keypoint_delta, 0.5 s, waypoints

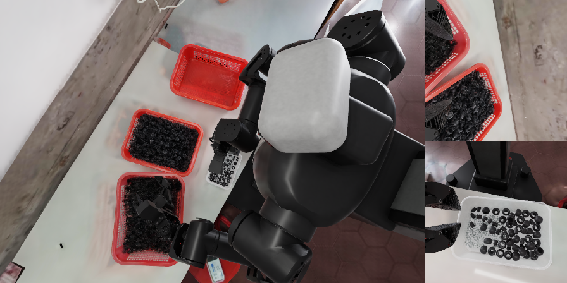R 85 1039 75, 22 96 -15, -93 25 27, 19. L -268 903 -58, -57 58 59, 72 1 69, 92. Camera 1123, 0 99 12, 100 0 0

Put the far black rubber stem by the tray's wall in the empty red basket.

R507560484483509512474501521
